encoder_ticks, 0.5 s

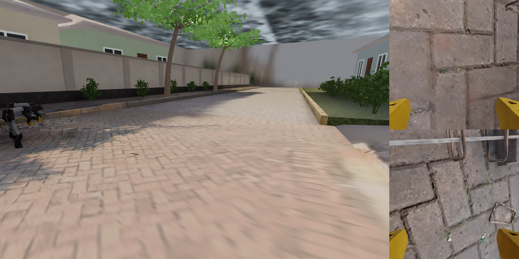R joints 49 71 75 -71 24 -15, 224 -155 236, 54 1 -84, 72 -52 46, 74. L joints 3 93 90 -74 27 20, 335 254 218, 23 -44 -87, -39 -86 34, 71. Camera -216 -3563 759, 69 69 -22, 71 -71 0
2605,2857,2904,1245,2319,1882,74,2085,3105,3074,1206,2358,2278,71

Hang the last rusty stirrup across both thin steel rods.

2570,2864,2934,1207,2301,1845,74,2085,3105,3074,1206,2358,2277,71
